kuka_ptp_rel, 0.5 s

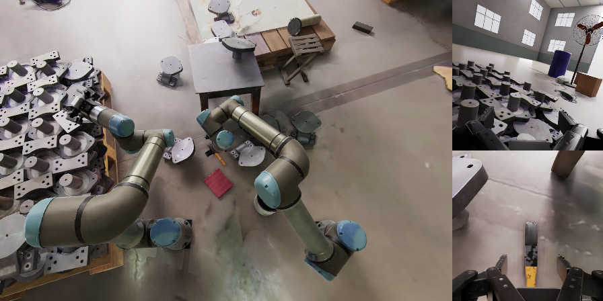R joints 132 -36 47 59 91 5, 448 204 50, 26 21 -94, 62 -79 0, 70. L joints 93 -87 120 -200 -33 158, 490 769 444, 48 87 -11, 87 -45 20, 88. Camera -25 115 1107, 41 2 -91, 2 -100 -2

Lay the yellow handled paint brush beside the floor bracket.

R: PTP_REL {A1 0.06, A2 -1.96, A3 0.01, A4 1.95, A5 0.15, A6 0.02}
R: GRIP(87.2)
